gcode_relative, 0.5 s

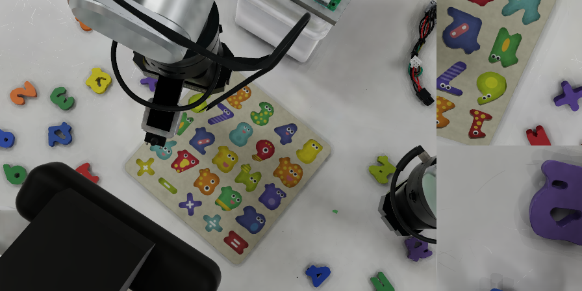R 353 -241 23, 0 0 -100, -92 38 0, 40. L 320 115 106, 0 0 -100, -27 96 0, 54. Camera 148 -45 826, 15 10 -98, 54 -84 0

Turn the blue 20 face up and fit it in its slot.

T1 G91 G1 X-13.5 Y25.3 Z34.5 A4.3 B4.2 C-5.0 S28.9
T2 G91 G1 X0.0 Y0.0 Z0.0 A0.0 B0.0 C0.0 S53.5
